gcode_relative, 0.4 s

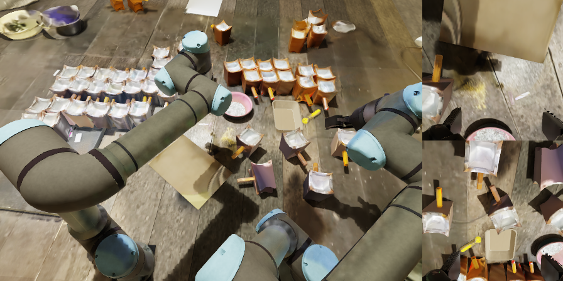R 377 -371 400, 46 1 -89, 0 100 1, 88. L 547 63 286, 13 -9 -99, 47 88 -2, 88. Camera -101 21 1009, 55 2 -83, 5 -100 1

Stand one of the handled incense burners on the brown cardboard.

T2 G91 G1 X1.2 Y-113.8 Z-93.4 A1.9 B6.2 C-8.8 S87.6
